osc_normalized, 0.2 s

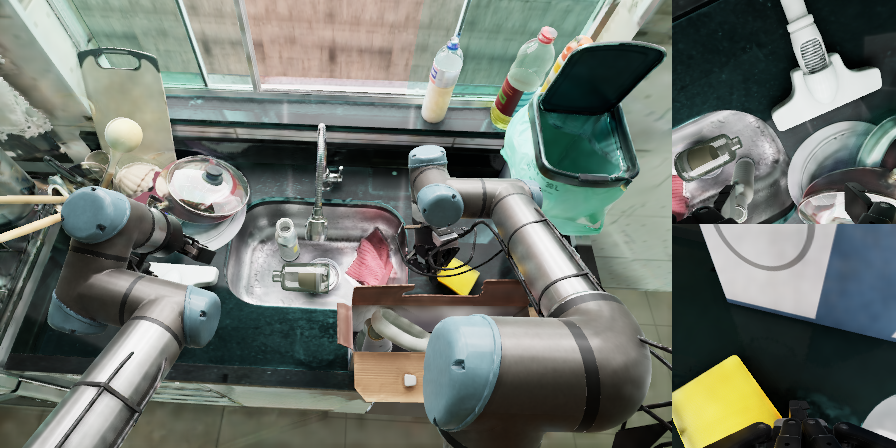R 558 -196 179, -51 -18 -84, -33 94 0, 0. L 538 327 353, 31 -7 -95, 42 91 7, 88. Camera 185 15 1135, 47 2 -88, 5 -100 0

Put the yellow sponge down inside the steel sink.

[0.068, 0.006, -0.001, 0.013, -0.040, 0.041, 1.00, 0.000, 0.000, 0.000, 0.000, 0.000, 0.000, -1.00]
